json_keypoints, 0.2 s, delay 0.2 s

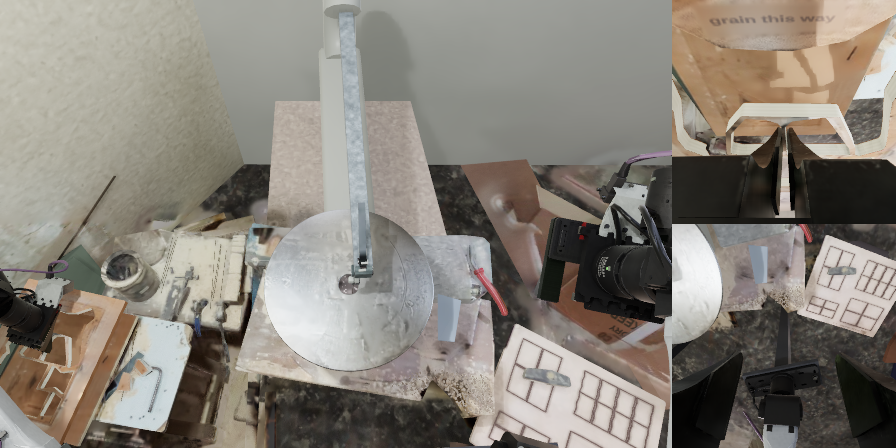R 219 -379 620, 40 -10 -91, -25 -97 0, 87. L 279 595 157, -3 -1 -100, -27 -96 2, 4. Camera 51 -49 1184, 45 -2 -89, -4 -100 1
{"right": {"points": [171.5, -367.4, 729.2, 232.7, -327.9, 620.0, 205.9, -431.0, 619.7]}, "left": {"points": [282.3, 596.8, 277.0, 275.8, 583.2, 157.4, 282.3, 606.8, 156.8]}}

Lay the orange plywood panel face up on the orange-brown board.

{"right": {"points": [171.5, -367.3, 729.2, 232.8, -327.4, 620.1, 206.0, -430.9, 619.6]}, "left": {"points": [277.9, 612.5, 218.5, 274.0, 602.6, 98.5, 279.2, 621.9, 98.4]}}
